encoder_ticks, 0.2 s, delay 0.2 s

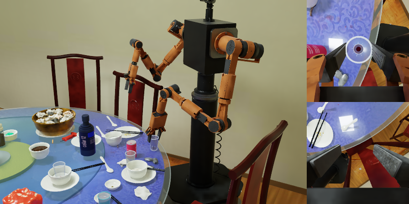R joints 122 -66 -84 -117 30 133 8, 377 -395 203, 26 2 -96, 3 -100 -1, 72. L joints -101 -84 149 -111 -19 91 16, 364 93 66, 6 -34 -94, -98 -18 0, 52. Camera 932 1685 909, -31 -88 -34, -94 34 0
3432,1295,1088,720,2392,3558,2134,72,900,1095,3738,786,1828,3086,2233,52

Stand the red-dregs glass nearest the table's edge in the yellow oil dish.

3432,1295,1088,720,2392,3558,2134,72,846,1034,3706,791,1818,3158,2182,46
